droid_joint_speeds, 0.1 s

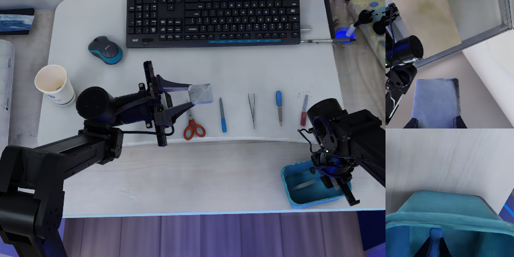R joints 18 93 58 -52 3 90, 269 -220 -12, 1 -4 -100, -95 -31 0, 7. L joints -12 111 55 74 69 -174, 388 52 158, 13 -99 11, 94 16 31, 29. Camera 2 1 864, 41 7 -91, -1 -100 -8

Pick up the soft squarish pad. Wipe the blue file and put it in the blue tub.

[0.00, 0.05, -0.06, 0.12, 0.00, 0.00, 1.00, 0.00, 0.00, 0.00, 0.00, 0.00, 0.00, 1.00]
